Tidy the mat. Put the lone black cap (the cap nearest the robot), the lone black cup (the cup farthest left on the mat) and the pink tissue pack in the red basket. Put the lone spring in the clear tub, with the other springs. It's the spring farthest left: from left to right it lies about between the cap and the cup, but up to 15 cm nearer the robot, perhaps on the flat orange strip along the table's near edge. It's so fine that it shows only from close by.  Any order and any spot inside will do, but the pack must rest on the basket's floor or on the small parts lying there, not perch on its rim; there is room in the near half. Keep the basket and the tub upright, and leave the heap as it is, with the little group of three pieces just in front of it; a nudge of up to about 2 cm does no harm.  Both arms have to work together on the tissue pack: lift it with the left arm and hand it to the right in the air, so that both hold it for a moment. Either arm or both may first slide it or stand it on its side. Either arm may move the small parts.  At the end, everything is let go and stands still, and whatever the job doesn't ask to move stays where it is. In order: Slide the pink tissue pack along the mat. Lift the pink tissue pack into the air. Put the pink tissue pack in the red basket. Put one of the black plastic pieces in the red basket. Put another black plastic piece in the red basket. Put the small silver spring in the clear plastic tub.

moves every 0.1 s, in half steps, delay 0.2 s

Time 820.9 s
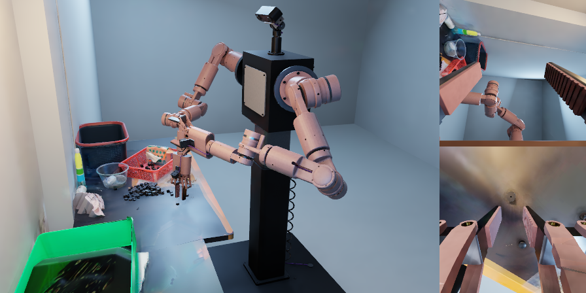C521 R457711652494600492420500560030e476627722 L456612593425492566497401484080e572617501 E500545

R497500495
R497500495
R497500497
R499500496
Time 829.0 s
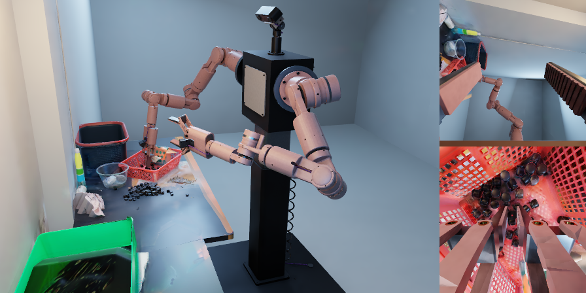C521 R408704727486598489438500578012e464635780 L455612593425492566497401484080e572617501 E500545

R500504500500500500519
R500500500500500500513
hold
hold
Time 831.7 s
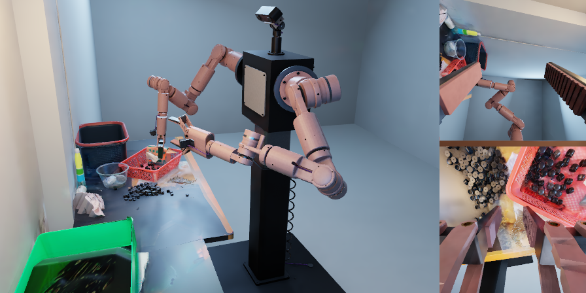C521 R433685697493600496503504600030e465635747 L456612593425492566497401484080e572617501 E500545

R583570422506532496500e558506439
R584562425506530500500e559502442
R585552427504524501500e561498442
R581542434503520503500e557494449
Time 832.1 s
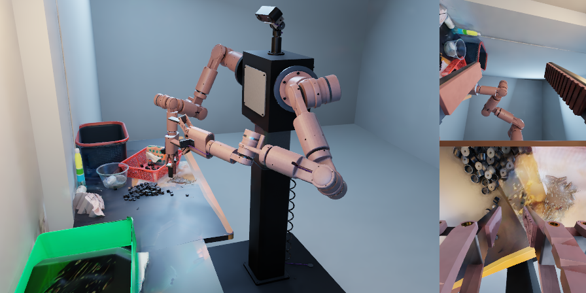C521 R447699682496600502527500596030e476637736 L455612593425492566497401484080e572617501 E500545

R572532442503516505500e549490455
R556522451500512506500e541490465
R544514464501508504500e529492476
R525506481501504504500e515494486
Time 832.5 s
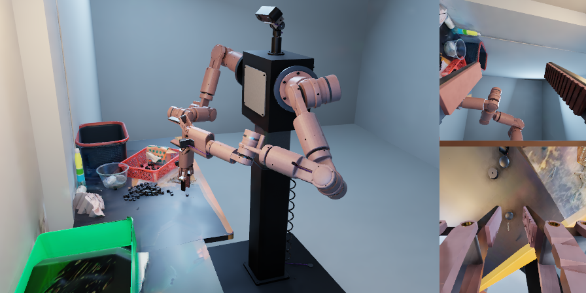C521 R462708669492600504542499591030e487636726 L455612593425492566497401484080e572617501 E500545

R509500492e508498496
hold
hold
hold
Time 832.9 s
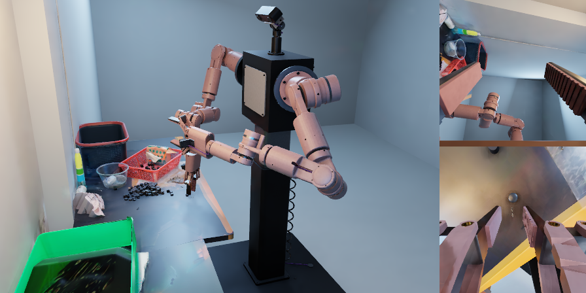C521 R467710665490599505544500590030e491635723 L455612593425492566497401484080e572617501 E500545

hold
R492502506
R484504509
R482506511
R482508511
R487514508
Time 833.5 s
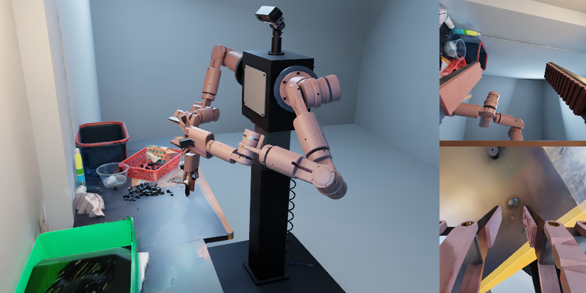C521 R465710666490599505544500590030e490635724 L455612593425492566497401484080e572617501 E500545

R490518505501500498500
R497514503
R499510502
R500506500500500500479
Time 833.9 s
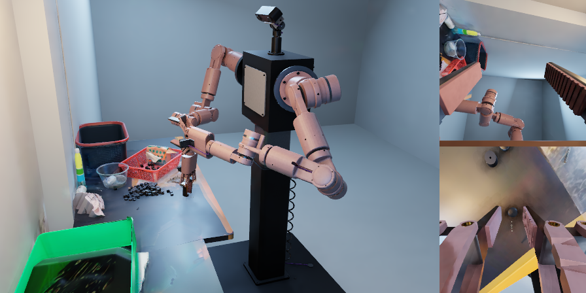C521 R463713668491599505544500590030e489636725 L455612593425492566497401484080e572617501 E500545

R500502500500500500479
R500500500500500500487
hold
hold
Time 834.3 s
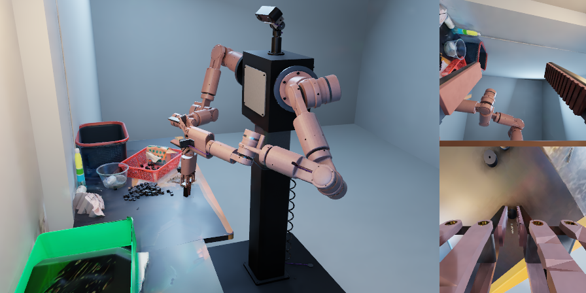C521 R462714668491599505544500590012e489636725 L455612593425492566497401484080e572617501 E500545

hold
R500484500500500500505
R499472502
R486440510497484501500
R475412523499468502500
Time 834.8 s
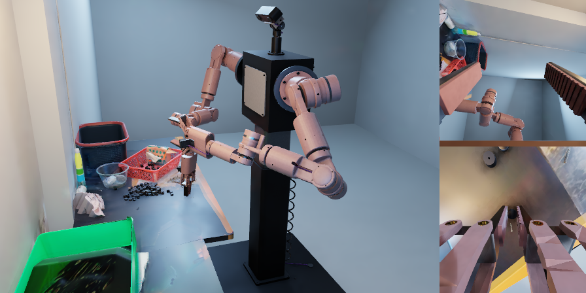C521 R463713668491599505544499590012e488636725 L455612593425492566497401484080e572617501 E500545

R459414535499466504500
R452418543497466503500
R446424554499466504500
R442430554498466506500
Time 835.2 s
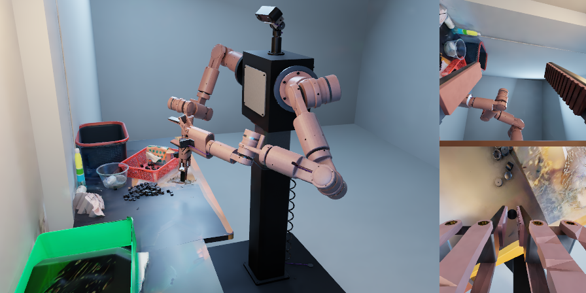C521 R456694676490599502519500598012e478635731 L455612593425492566497401484080e572617501 E500545

R441434558501466504500
R440434560501466504500
R465464535499482502500
R489492509
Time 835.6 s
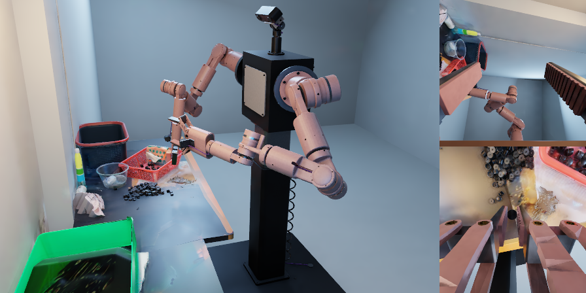C521 R446681686488599499495501600012e467633739 L456612593425492566497401484080e572617501 E500545

hold
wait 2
R497502501500498500500e499500504
R489510509501494498500e497504514
R478520522501488496500e496506526
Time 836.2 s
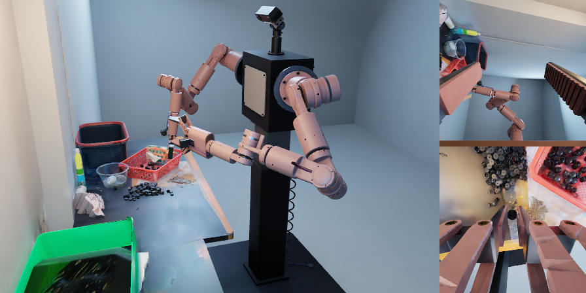C521 R443677689487599498490501600012e463631743 L455612593425492566497401484080e572617501 E500545

R468528534499484496500e495510540
R460532546500482494500e494510549
R450536555501478496500e492508554
R444536561499476497500e492506563
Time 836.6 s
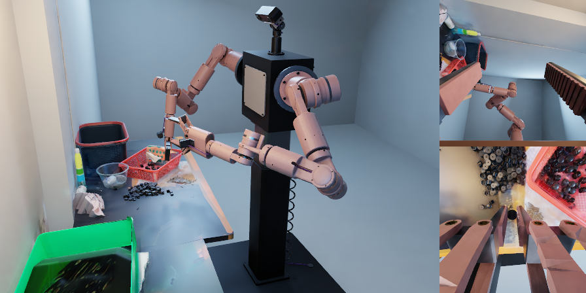C521 R436683695491600496477502597012e462633750 L455612593425492566497401484080e572617501 E500545

R439534570499476497500e492504567
R435530573497476501500e494502568
R434524577499476504500e497500566
R435518580498476506500e497496565
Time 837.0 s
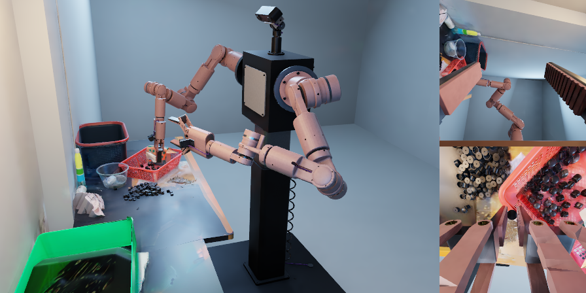C521 R425689707493599493460504592012e460634762 L455612593425492566497401484080e572617501 E500545

R440512573497478508500e499494559
R443506570501482509500e497490552
R453502558502484507500e497490539
R465500543500488506500e499492529
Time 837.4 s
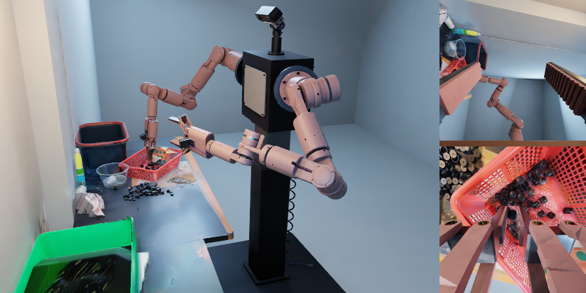C521 R411693722490599489444503583012e460633775 L455612593425492566497401484080e572617501 E500545

R481498525501494504500e500496519
R494498511e498498506
hold
hold
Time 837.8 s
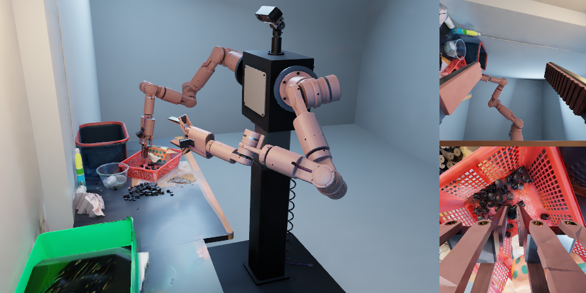C521 R405693730487598489438500578012e460632781 L455612593425492566497401484080e572617501 E500545

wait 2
R499512497
R497524497
R497526497
R499518497
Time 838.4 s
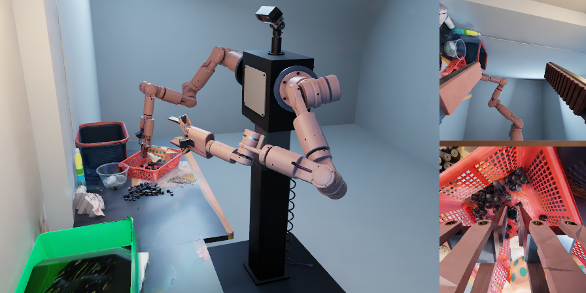C521 R403694730486598489438500578012e460632781 L455612593425492566497401484080e572617501 E500545

R499518497
R497524497
R497526497
R499518497
